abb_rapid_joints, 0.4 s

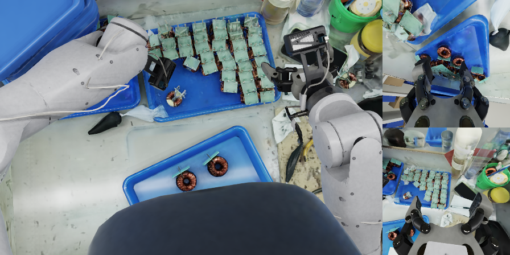R joints -88 -80 92 -127 -77 -4 63, 461 -234 221, 82 13 -56, 17 -99 1, 121. L joints -3 -78 29 -63 54 -48 -38, 529 141 89, 24 16 -96, -85 50 -13, 63. Camera 187 4 1034, 18 -2 -98, -11 -99 0
T_ROB_R: MoveAbsJ [-88.5,-79.7,91.8,-126.7,-77.5,-3.7,62.9], vmax, fine, tool0;
T_ROB_R: g_MoveTo 120.6;
T_ROB_L: MoveAbsJ [-2.7,-77.9,29.1,-62.6,53.6,-47.7,-37.7], vmax, fine, tool0;
T_ROB_L: g_MoveTo 62.8;

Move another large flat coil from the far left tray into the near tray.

T_ROB_L: MoveAbsJ [-3.6,-78.9,31.3,-61.1,52.3,-46.9,-36.3], vmax, fine, tool0;
T_ROB_L: g_MoveTo 63.6;
